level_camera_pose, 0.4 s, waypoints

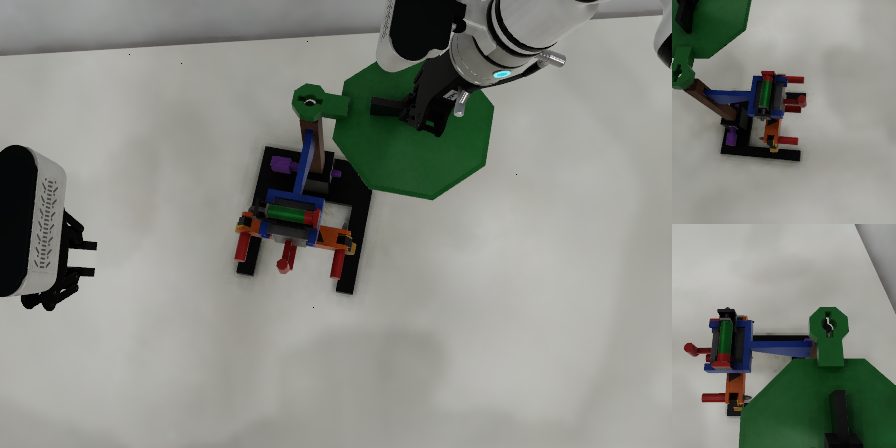R 76 770 356, -32 94 8, 19 -2 98, 8. L -232 734 192, 25 95 21, -8 24 -97, 17. Camera 1038, 0 96 29, 100 0 0
R519692339468594508519498598008 L442684298525595521492524403017

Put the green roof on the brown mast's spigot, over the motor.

R519695339468594509520498598000 L442683298525595521492524403016
